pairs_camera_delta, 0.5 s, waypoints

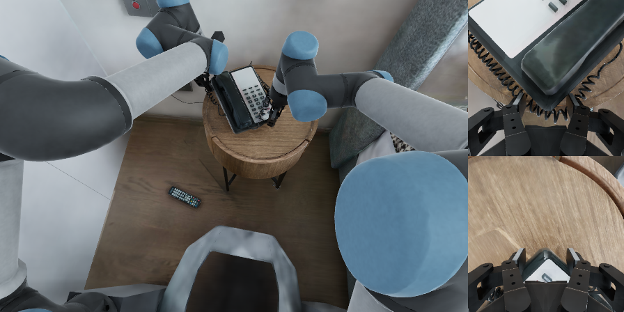R 131 -131 839, -7 40 91, -38 83 -40, 52. L -71 -257 887, 30 51 81, -37 84 -39, 52. Camera 1343, 0 -41 -91

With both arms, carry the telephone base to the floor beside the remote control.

R: position x=-29 y=+6 z=-14 rotation rx=+1.3 ry=-1.1 rz=-0.3 grip=+1 | L: position x=-17 y=+19 z=-18 rotation rx=-0.1 ry=+0.2 rz=-1.1 grip=-1
